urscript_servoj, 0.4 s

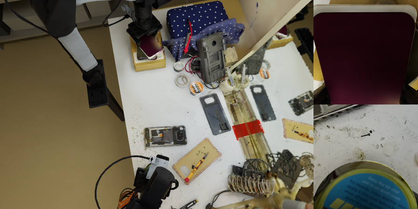R joints 48 79 32 -20 -6 -14, 170 -94 23, 18 36 -91, 89 -45 0, 75. L joints 24 90 63 -64 0 -91, 237 419 88, -2 -1 -100, 90 43 -2, 73. Camera 185 -47 743, 6 27 -96, 98 -21 0
servoj([0.8385, 1.3708, 0.5593, -0.3555, -0.1072, -0.2421]) # right
rq_move(59) # right
servoj([0.4264, 1.5690, 1.1019, -1.1209, -0.0016, -1.5829]) # left
rq_move(66) # left

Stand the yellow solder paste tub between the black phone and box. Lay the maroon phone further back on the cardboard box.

servoj([0.8447, 1.3457, 0.6248, -0.4447, -0.1080, -0.2442]) # right
rq_move(98) # right
servoj([0.4537, 1.5688, 1.2051, -1.2235, -0.0007, -1.4551]) # left
rq_move(103) # left
